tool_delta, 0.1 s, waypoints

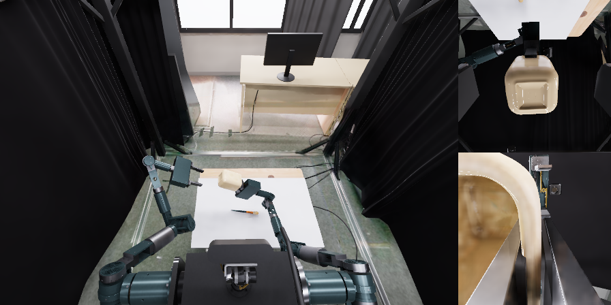R 16 1002 586, -89 -45 1, -45 89 -2, 5. L -150 938 594, 86 51 0, 1 -1 100, 80. Camera 1317, 1 77 64, 100 -1 0

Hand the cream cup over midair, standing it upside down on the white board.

R500494521505498499495 L481495532500500499500
